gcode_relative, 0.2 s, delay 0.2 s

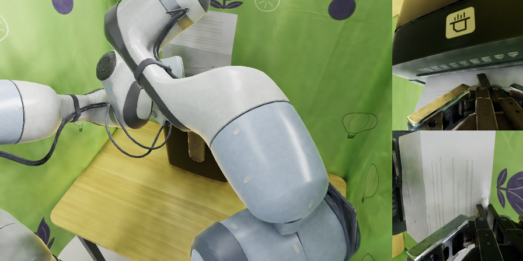R 583 77 677, 76 3 -65, 65 5 76, 9. L 591 70 422, 71 -34 -61, 42 91 0, 0. Camera -84 -211 1001, 64 27 -72, 39 -92 0

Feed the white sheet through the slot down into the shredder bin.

T1 G91 G1 X-0.2 Y-0.1 Z-0.3 A0.0 B-0.1 C0.2 S0.0
T2 G91 G1 X0.0 Y0.0 Z0.0 A0.0 B0.0 C0.0 S0.2
